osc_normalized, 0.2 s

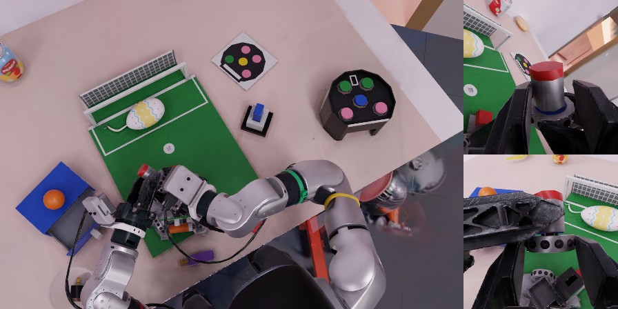R 333 47 166, 82 45 -36, 49 -87 1, 41. L 348 62 178, 68 -73 -5, -43 -45 78, 33. Camera 93 36 915, 27 -17 -95, -52 -85 0

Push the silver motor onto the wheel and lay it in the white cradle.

[0.000, 0.000, 0.000, 0.000, 0.000, 0.000, 1.00, -0.005, 0.000, -0.002, 0.000, 0.000, 0.000, 0.19]
